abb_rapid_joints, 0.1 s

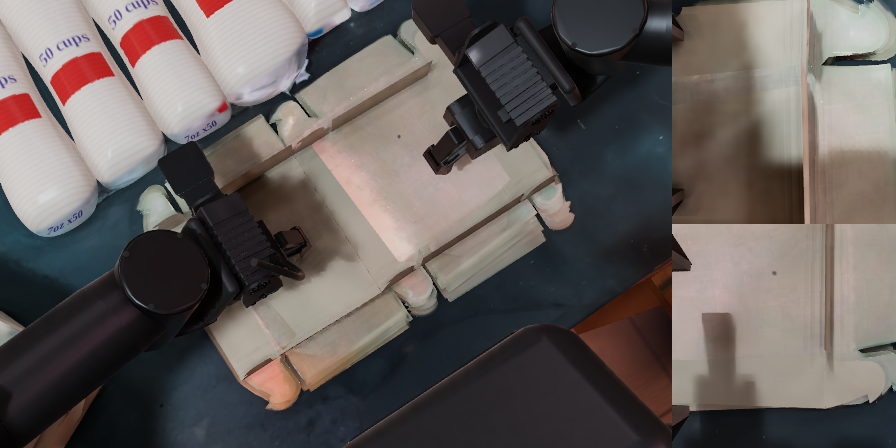R joints -57 -63 82 -109 -144 40 -68, 340 -245 64, 0 -1 -100, 0 -100 1, 92. L joints -72 28 -110 -97 151 11 65, 353 44 2, 0 0 -100, 0 -100 0, 99. Camera 165 50 1074, 17 -11 -98, -53 -85 0
T_ROB_R: MoveAbsJ [-57.4,-63.2,82.1,-108.8,-143.7,40.0,-68.4], vmax, fine, tool0;
T_ROB_R: g_MoveTo 92.2;
T_ROB_L: MoveAbsJ [-71.6,27.6,-109.8,-97.2,151.1,11.2,64.8], vmax, fine, tool0;
T_ROB_L: g_MoveTo 98.7;

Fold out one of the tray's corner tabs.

T_ROB_R: MoveAbsJ [-54.4,-65.3,82.8,-115.7,-141.7,34.6,-68.6], vmax, fine, tool0;
T_ROB_R: g_MoveTo 96.0;
T_ROB_L: MoveAbsJ [-71.5,27.7,-110.0,-97.1,151.1,11.2,64.9], vmax, fine, tool0;
T_ROB_L: g_MoveTo 96.2;
